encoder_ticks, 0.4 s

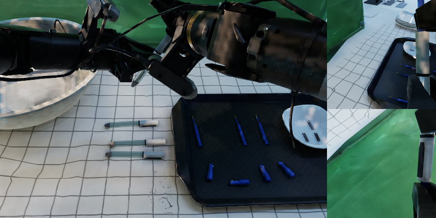R joints 49 102 -88 -61 37 -68, 428 11 272, 88 20 -43, 11 80 58, 6. L joints -7 103 -70 -88 58 109, 411 58 219, 34 -89 -30, -92 -38 9, 13. Camera 9 48 518, 67 -3 -74, -1 -100 3
2604,3204,1042,1359,2475,1279,6,1963,3219,1251,1049,2707,3283,13

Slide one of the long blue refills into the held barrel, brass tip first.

2603,3202,1047,1355,2472,1283,21,1963,3219,1251,1049,2707,3283,0
